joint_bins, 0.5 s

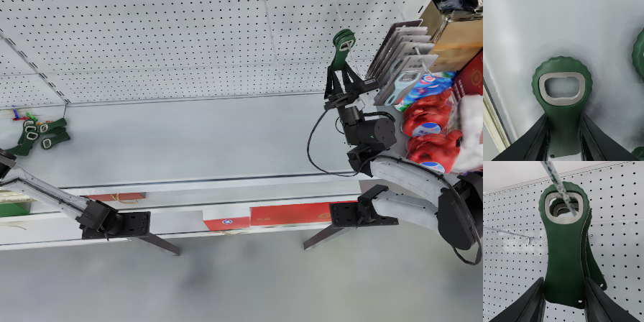R joints 31 59 21 67 11 -7, 293 -261 356, 83 28 48, 31 -95 1, 37. L joints 63 135 107 -63 0 -24, 200 801 6, 0 -1 -100, 100 -4 0, 30. Camera -187 -3 928, 39 -1 -92, -4 -100 -1

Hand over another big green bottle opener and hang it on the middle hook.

129 122 119 131 128 126 161 121 110 127 116 139 127 0
